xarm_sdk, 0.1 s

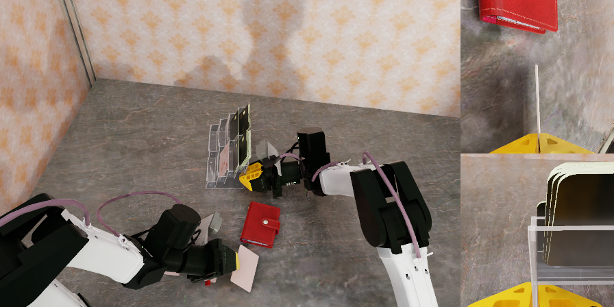R 437 72 44, -14 97 -20, 99 15 1, 2. L 211 60 43, 31 -76 -58, -5 -62 78, 1. Camera -193 -1 868, 64 11 -76, 17 -99 0
right.set_servo_cartesian([436.5, 72.5, 44.3, 175.9, -78.6, 102.7])
right.set_gripper_position(21)
left.set_servo_cartesian([210.5, 60.2, 43.0, 126.4, -13.0, 12.6])
left.set_gripper_position(5)

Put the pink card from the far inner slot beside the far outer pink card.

right.set_servo_cartesian([436.6, 72.4, 44.3, 176.3, -78.7, 102.2])
right.set_gripper_position(0)
left.set_servo_cartesian([216.8, 59.6, 38.2, 126.4, -13.2, 14.1])
left.set_gripper_position(0)
